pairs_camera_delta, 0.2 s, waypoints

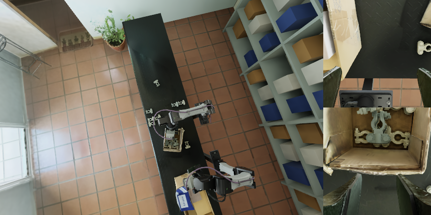R 89 172 1127, 6 70 71, -99 -5 14, 39. L 214 452 936, -50 29 82, -24 -95 19, 87. Camera 1331, 0 -18 -98

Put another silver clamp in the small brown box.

R: position x=-13 y=-34 z=+18 rotation rx=-0.4 ry=+1.8 rz=+12.5 grip=+1 | L: position x=+0 y=+0 z=+0
